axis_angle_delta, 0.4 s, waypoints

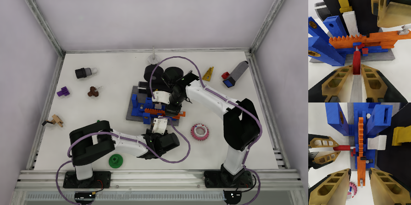R 296 -59 109, 7 24 -97, 99 -15 4, 37. L 234 -4 47, 84 -6 -54, -15 -98 -13, 16. Camera -159 -4 966, 49 2 -87, 0 -100 -2

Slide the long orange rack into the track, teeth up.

right position: 0.1 0.0 0.0; rotation: 0.84 -0.42 0.34 0.3; gripper: 3.8
left position: 0.0 0.8 0.2; rotation: 0.98 -0.21 0.04 24.6; gripper: 0.0
